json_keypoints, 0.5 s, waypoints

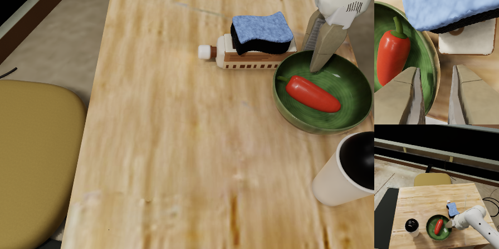R 422 -133 45, 17 34 -92, 3 -94 -35, 46. Camera 661 308 559, 2 -47 -88, -100 -6 0
{"arm": {"points": [400.7, -174.7, 155.6, 420.7, -102.5, 56.3, 422.5, -164.2, 33.6]}}

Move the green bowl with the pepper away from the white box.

{"arm": {"points": [401.6, -172.8, 155.1, 422.1, -122.0, 47.9, 422.8, -140.9, 41.0]}}
